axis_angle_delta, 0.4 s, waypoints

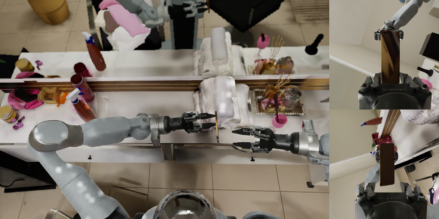R 299 -175 346, 19 95 -25, -35 -18 -92, 61. L 385 -113 299, 1 -98 19, -34 -18 -92, 45. Camera 5 2 1155, 45 8 -89, 3 -100 -7

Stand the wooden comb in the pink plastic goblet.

right position: 0.6 6.0 -1.4; rotation: 0.03 0.38 0.92 0.6; gripper: 6.2
left position: 0.1 0.0 0.0; rotation: -0.36 0.39 0.85 0.2; gripper: 0.0
